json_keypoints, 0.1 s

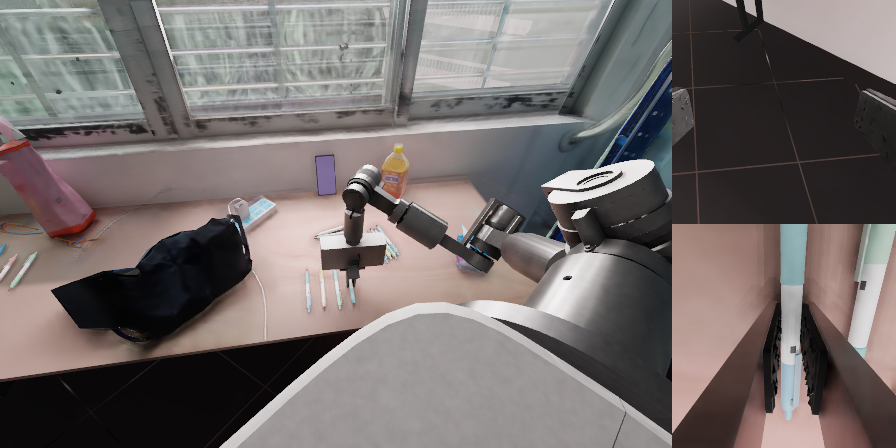R 421 -450 19, 0 0 -100, 60 80 1, 10. L 558 419 -47, 75 0 -67, 0 -100 -1, 94. Base. Head -43 44. Camera 46 -42 780, 53 -49 -69, -68 -73 0
{"right": {"points": [420.9, -449.9, 138.7, 412.5, -461.4, 18.6, 430.3, -437.6, 18.8]}, "left": {"points": [468.0, 418.4, 32.9, 557.4, 361.9, -47.5, 557.7, 475.7, -46.5]}, "base": [0.0, 0.0, 0.000], "head": [-0.742, 0.767]}

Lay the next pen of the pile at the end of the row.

{"right": {"points": [419.6, -450.4, 137.6, 412.9, -459.5, 17.6, 427.2, -440.5, 17.7]}, "left": {"points": [468.1, 418.5, 32.9, 557.5, 361.9, -47.4, 557.7, 475.7, -46.7]}, "head": [-0.740, 0.766]}
